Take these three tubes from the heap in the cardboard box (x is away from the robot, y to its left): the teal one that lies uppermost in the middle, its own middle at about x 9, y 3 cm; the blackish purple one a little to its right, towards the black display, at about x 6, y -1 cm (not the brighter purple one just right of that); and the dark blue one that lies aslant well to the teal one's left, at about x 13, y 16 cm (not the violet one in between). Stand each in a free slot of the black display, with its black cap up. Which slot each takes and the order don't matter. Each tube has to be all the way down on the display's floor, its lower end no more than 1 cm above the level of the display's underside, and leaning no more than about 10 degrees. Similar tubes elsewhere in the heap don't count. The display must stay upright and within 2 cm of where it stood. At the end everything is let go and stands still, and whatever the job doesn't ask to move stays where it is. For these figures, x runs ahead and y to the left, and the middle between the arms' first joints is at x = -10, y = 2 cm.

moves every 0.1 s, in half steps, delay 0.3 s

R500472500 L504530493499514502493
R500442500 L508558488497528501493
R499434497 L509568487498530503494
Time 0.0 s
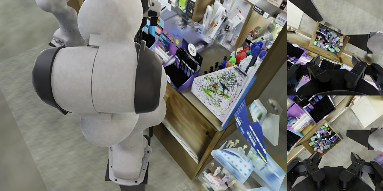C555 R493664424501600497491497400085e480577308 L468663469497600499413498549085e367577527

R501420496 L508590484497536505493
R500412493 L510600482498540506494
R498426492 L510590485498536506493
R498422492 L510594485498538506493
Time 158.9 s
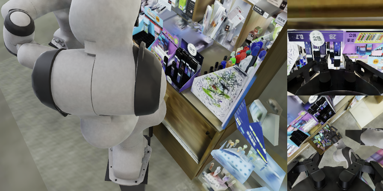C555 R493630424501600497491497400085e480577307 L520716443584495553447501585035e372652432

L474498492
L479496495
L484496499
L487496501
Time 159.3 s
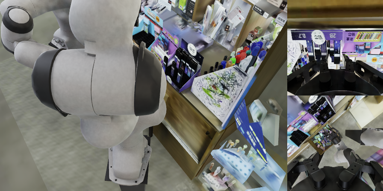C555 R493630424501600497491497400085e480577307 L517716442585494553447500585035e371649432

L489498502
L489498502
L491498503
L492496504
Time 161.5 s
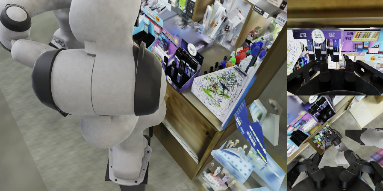C555 R493630424501600497491497400085e480577307 L514715441585495553447500585035e370647433

done
